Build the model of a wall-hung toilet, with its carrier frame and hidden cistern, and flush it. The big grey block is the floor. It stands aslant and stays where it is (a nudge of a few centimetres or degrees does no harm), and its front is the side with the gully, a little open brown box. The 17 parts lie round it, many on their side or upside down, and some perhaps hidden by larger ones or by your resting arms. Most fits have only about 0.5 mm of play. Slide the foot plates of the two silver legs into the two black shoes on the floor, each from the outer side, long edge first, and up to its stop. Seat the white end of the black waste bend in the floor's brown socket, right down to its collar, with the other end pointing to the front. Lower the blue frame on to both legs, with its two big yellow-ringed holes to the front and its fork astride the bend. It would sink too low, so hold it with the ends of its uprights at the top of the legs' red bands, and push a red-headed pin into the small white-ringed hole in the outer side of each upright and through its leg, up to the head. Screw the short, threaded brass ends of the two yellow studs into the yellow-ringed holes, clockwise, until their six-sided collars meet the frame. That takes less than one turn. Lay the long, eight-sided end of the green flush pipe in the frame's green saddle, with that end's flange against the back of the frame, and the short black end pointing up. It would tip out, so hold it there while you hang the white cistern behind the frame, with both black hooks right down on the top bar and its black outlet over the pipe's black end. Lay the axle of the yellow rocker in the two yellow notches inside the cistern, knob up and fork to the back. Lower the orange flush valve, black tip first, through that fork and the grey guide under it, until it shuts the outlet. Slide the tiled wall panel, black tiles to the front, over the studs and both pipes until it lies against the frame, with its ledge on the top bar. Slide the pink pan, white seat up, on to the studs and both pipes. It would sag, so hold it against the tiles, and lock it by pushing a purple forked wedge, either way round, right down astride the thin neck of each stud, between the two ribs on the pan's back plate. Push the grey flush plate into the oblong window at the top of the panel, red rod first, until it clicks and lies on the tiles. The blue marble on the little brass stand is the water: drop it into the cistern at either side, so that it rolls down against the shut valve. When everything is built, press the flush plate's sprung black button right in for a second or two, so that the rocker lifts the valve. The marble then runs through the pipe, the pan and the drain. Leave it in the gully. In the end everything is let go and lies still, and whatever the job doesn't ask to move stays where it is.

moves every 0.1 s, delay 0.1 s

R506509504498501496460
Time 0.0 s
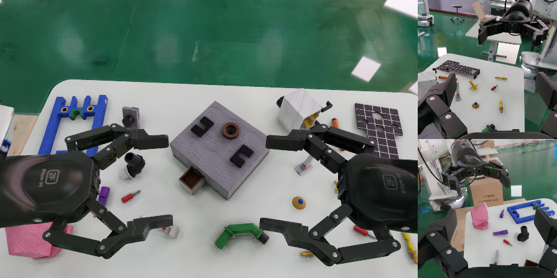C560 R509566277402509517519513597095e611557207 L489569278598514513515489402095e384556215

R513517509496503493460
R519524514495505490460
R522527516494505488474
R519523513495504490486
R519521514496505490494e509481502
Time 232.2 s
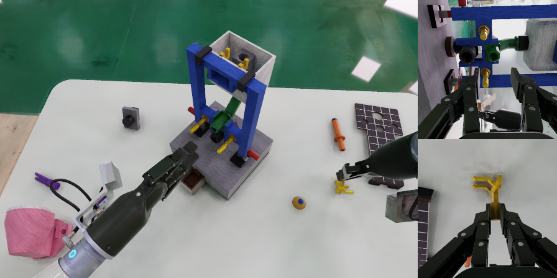C560 R578652307488597519401490492012e604532240 L489619311566500575501400500040e403580204

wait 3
R500487500
R500475500
R499463504501498500490
R498458504502497501490
R491451509504494503490
R489448511505492504490
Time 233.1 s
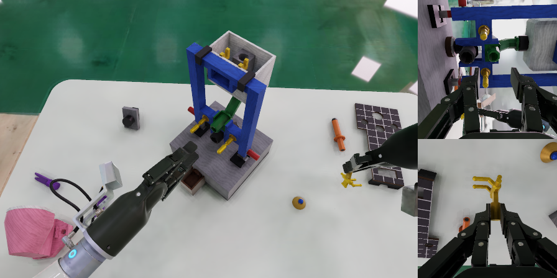C560 R576637308487597520401489488012e606525239 L489619311566500575501400500040e403580204

R485445512506491504490
R484445511507490504490
R481446512508490505490
R480448513508490505490
R476450512508489504490
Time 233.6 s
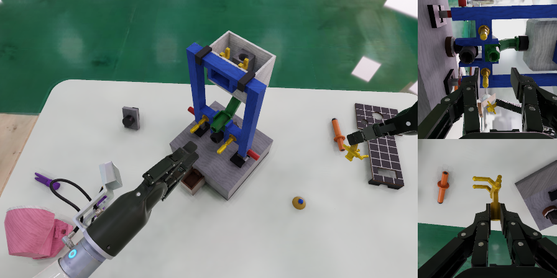C560 R568611313475593527406484469012e608516237 L489619311566500575501400500040e403580204

R473451513508490504490
R469453513509489504490
R466454513509489504490
R464456512509489504490
R463456513510489504490
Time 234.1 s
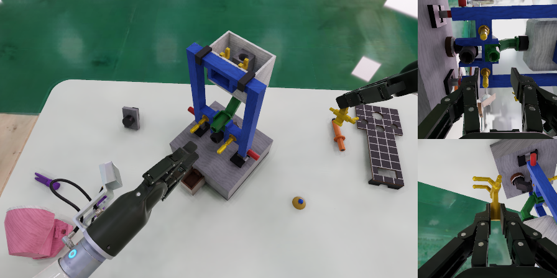C560 R553588319463586535415484449012e608510237 L489619311566500575501400500040e403580204

R463457513510490504490
R463457512510490503490
R462457512511489503490
R462457513511489503490
R461459513511490503490
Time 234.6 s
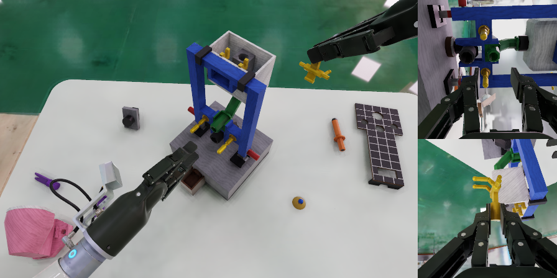C560 R536567325451577542427491432012e605506240 L489619311566500575501400500040e403580204

R458460513511491503490
R458474509509492502490
R460488507508494502490
R465495506506495501490
R473505504503497501490
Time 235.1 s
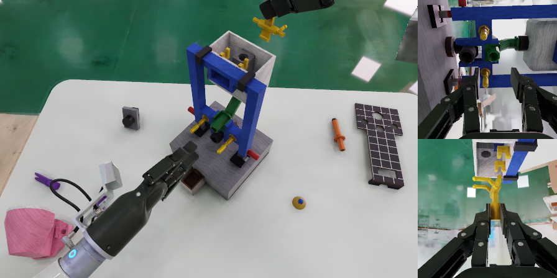C560 R517553331442567547437500422012e601504243 L489619311566500575501400500040e403580204

R478511503502498501490
R483514501
R487512502
R490508501
R494508501
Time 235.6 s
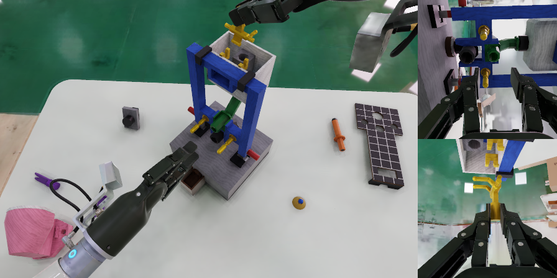C560 R508557332441565547439502421012e599508246 L489619311566500575501400500040e403580204

R496508501
R497508501
R497508501
R497508502
R497508501
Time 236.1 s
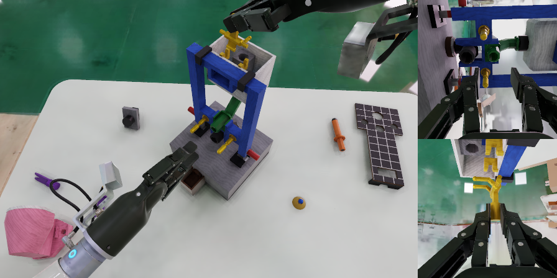C560 R506561333441565547439502421012e598509247 L489619311566500575501400500040e403580204

R497505501
R498503500
hold
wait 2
R501503500500499500490
R503505499499498500490
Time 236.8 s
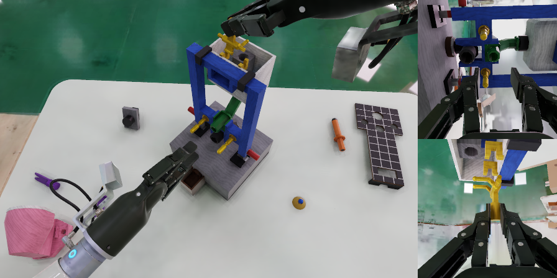C560 R505563334441565547439502421012e598510247 L489619311566500575501400500040e403580204

R504506500498498501490
R503506500
R501505499
R501504499
R502504501499500500490
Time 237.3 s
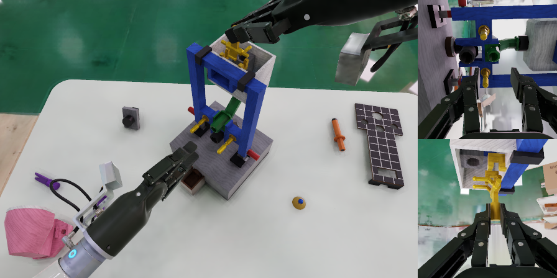C560 R507566334439566544441500419012e598512247 L489619311566500575501400500040e403580204

R502504501
R500504500
R499506499
R499505499
R500504500
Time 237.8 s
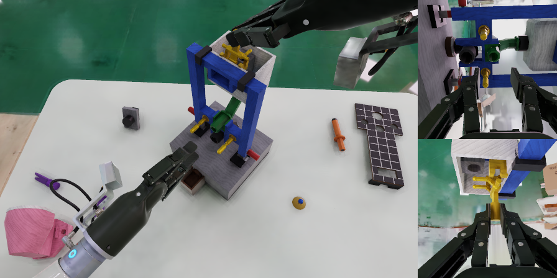C560 R507568334439566544441500419012e598513248 L489619311566500575501400500040e403580204

R501504500
R501504500
R501504500
R501503501
R501504500
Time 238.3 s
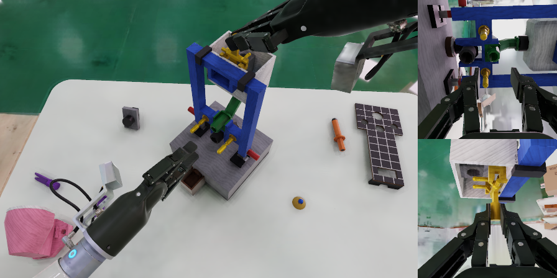C560 R507569334439566544441500419012e598514247 L489619311566500575501400500040e403580204

R501504500
R501505500
R500506500
R500505500
R500504500
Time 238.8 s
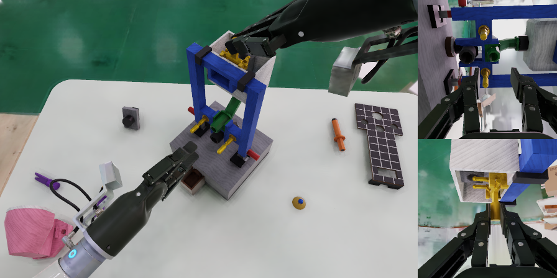C560 R507571334439566544441500419012e598515247 L489619311566500575501400500040e403580204

hold
hold
hold
hold
R501500500500500500519
R501500500500500500519
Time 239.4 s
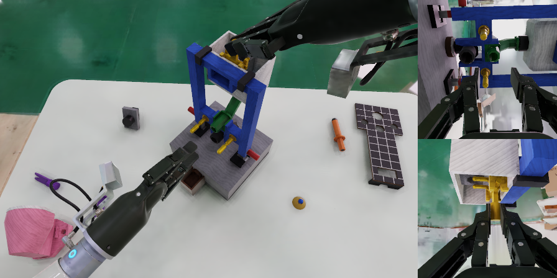C560 R507572334439566544441500419013e598516247 L489619311566500575501400500040e403580204

R500500500500500500515
hold
hold
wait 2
R505488496
R509477492
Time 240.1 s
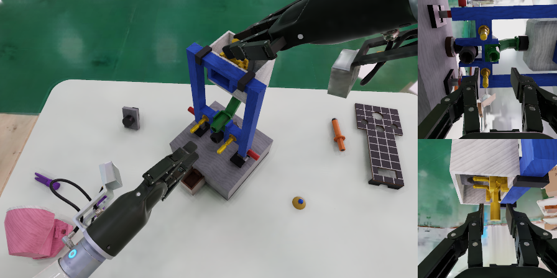C560 R507572334439566544441500419029e598515247 L489619311566500575501400500040e403580204

R515462494499503500511
R519454496498505499511
R525477499497507498507
R528505499496508498500
R533523497494509497500
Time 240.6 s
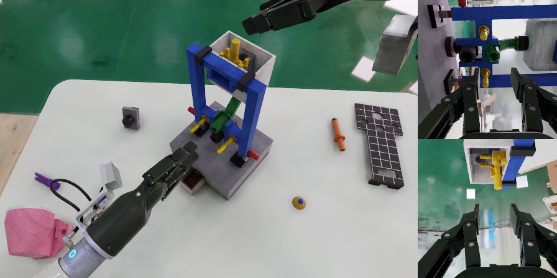C560 R516559331444569545435497424039e600506244 L489619311566500575501400500040e403580204

R521513499496506499500
R518515499497506499500
R521521499496508499500
R527528498495508498500
R518518500497505499500
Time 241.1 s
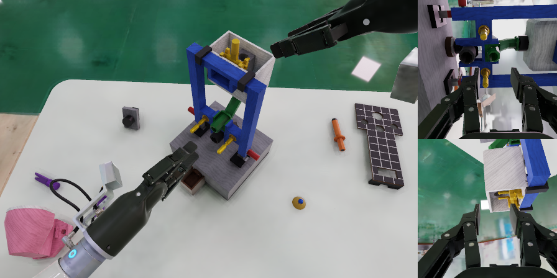C560 R527570330452574546426492434039e604508241 L489619311566500575501400500040e403580204

R518518500498506499500
R521523499497508499500
R527529498496508498500
R518518499497505498500
R518518499497506499500
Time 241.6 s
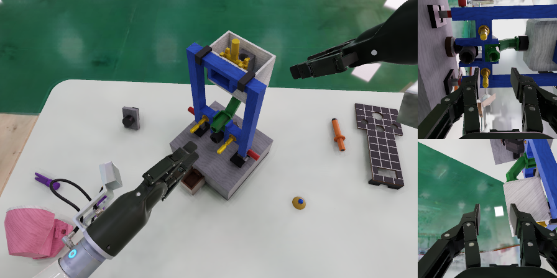C560 R538581329459578547418491443039e607511238 L489619311566500575501400500040e403580204

R521522500497508499500e504512496
R527529498496509498500e505514495
R518520497497505499500
R517520498498505499500
R521523500498508499500
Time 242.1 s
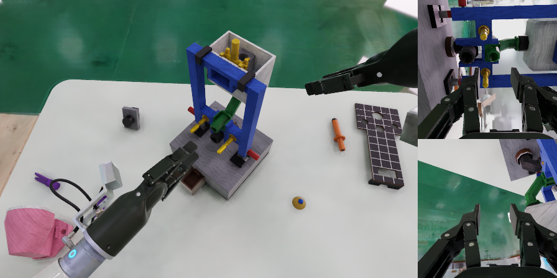C560 R547591329465581547412489454039e609516236 L489619311566500575501400500040e403580204

R526529497497509498500
R518519499498506498500
R517519499498505499500
R519524500498507499500
R525531497497509498500
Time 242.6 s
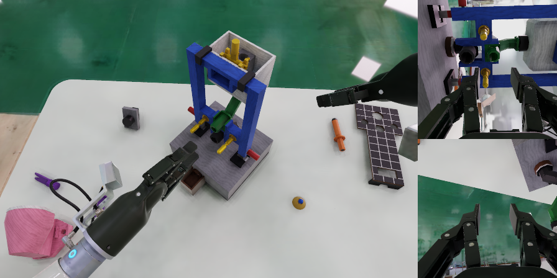C560 R556602328473584547407489466039e610519234 L489619311566500575501400500040e403580204

R515520498499505498500
R514520499499505499500
R518525500499507499500
R523532497498508498500
R515521498499505499500
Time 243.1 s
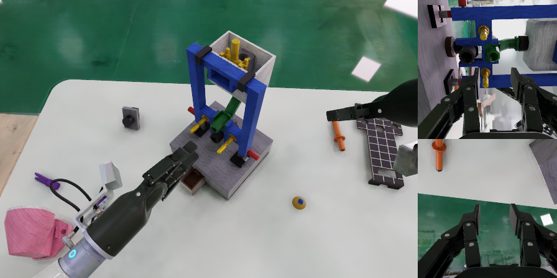C560 R566615328481586548403491478039e611523233 L489619311566500575501400500040e403580204

R513521498500505499500
R516526499500507499500
R519534497499507498500
R512522498500504498500
R512522498500504498500
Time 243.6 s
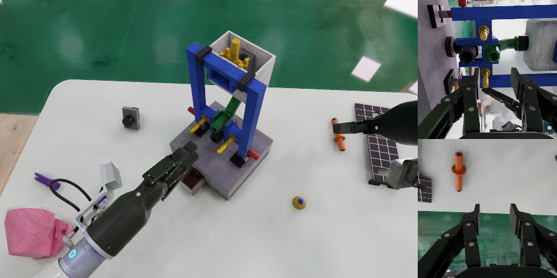C560 R574628327488587548401493489039e611528231 L489619311566500575501400500040e403580204

R515526500501507499500
R516532497501507498500
R510523497501504498500
R507519498501503498500
R508517500501504499500
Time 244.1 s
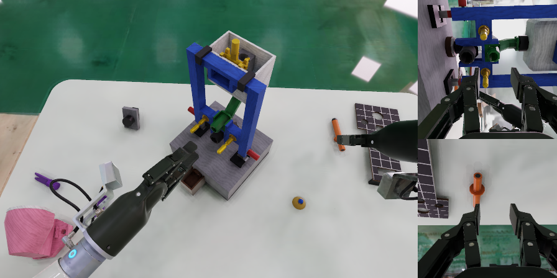C560 R581639327495586550400495499039e611534230 L489619311566500575501400500040e403580204

R507517498501503499500
R506514499501503499500e498513496
R505511499
R503510498500501499500
R504508499501502499500
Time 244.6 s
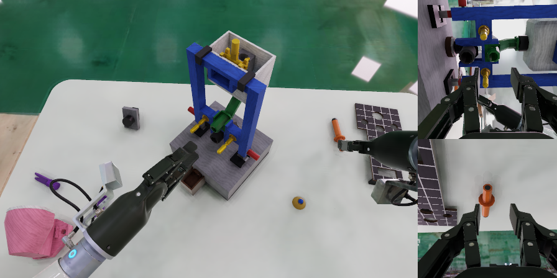C560 R584646326499586552400497504039e610539229 L489619311566500575501400500040e403580204

R502506500
R501506500500501500500
R503506501500502499500
R502504501
hold
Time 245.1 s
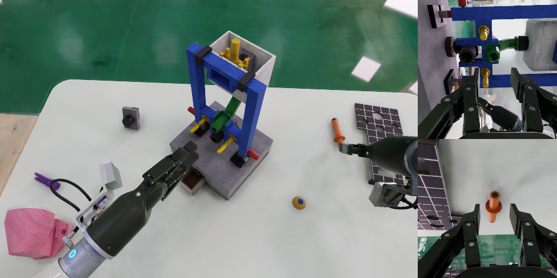C560 R586649326502585552400498507039e610541229 L489619311566500575501400500040e403580204

hold
R499499502
R499499502
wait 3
R500506505503500499500
R500512509505500499500
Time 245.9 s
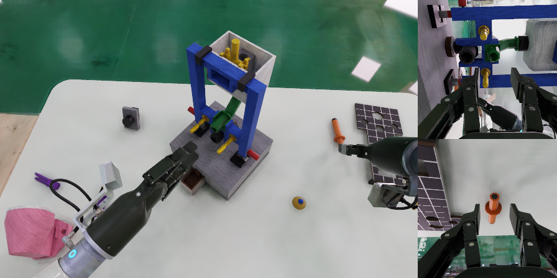C560 R586649327503585553400498508039e609542229 L489619311566500575501400500040e403580204

R498513503
R499512502501500499500
R499509506
R497510504501500499500
R497507503
